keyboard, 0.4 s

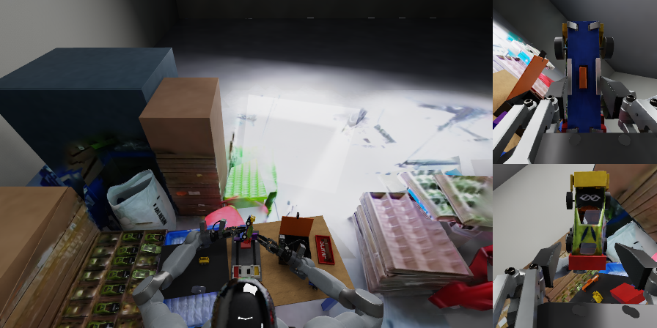R 60 1123 560, -86 -30 42, 10 70 71, 66. L -12 1100 598, 97 -24 10, -10 -70 -70, 40. Camera 1436, 0 71 71, 100 0 0

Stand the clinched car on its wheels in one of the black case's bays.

L> d1 x11
